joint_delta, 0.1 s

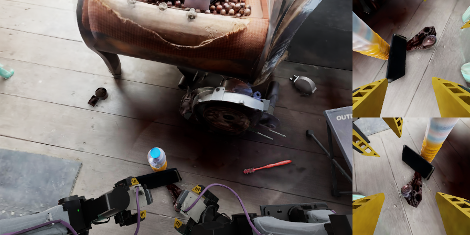R joints 93 99 29 16 23 31, 50 -34 137, 37 56 -74, 82 -58 -3, 92. L joints -71 84 12 19 1 3, 81 119 121, 17 -56 -81, -96 -26 -2, 80. Camera 68 16 867, 36 -4 -93, -5 -100 2

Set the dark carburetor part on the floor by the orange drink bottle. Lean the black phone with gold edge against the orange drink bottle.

R505510501492512504501 L500500500500500500499
